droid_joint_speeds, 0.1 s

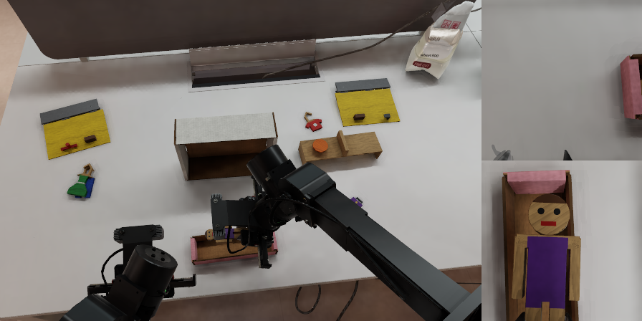R joints 30 121 103 -54 -24 -55, 375 -7 86, 1 48 -88, 100 -3 -1, 19. L joints -33 83 55 -34 -22 -28, 313 165 99, 54 5 -84, 1 -100 -6, 26. Camera 155 7 756, 50 -3 -87, -8 -100 0

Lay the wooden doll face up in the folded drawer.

[0.04, 0.09, 0.10, -0.04, 0.00, -0.06, 1.00, 0.00, 0.00, 0.00, 0.00, 0.00, 0.00, 0.70]
